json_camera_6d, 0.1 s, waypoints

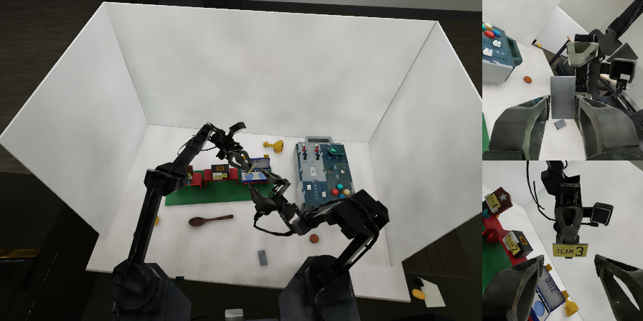R 55 63 956, -59 -67 45, 54 -74 -39, 65. L 28 26 983, 72 66 -22, -42 16 -89, 27. Camera 1059, 1 -57 -82
{"right": {"position": [0.055, 0.063, 0.956], "rotation": [-0.601, -0.016, -0.799, 0.543, -0.741, -0.394], "gripper": 0.065}, "left": {"position": [0.028, 0.026, 0.983], "rotation": [0.550, -0.736, -0.395, -0.425, 0.161, -0.891], "gripper": 0.027}}

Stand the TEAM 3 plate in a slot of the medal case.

{"right": {"position": [0.048, 0.053, 0.961], "rotation": [-0.596, -0.004, -0.803, 0.547, -0.734, -0.403], "gripper": 0.066}, "left": {"position": [0.027, 0.026, 0.983], "rotation": [0.550, -0.730, -0.406, -0.425, 0.174, -0.888], "gripper": 0.000}}
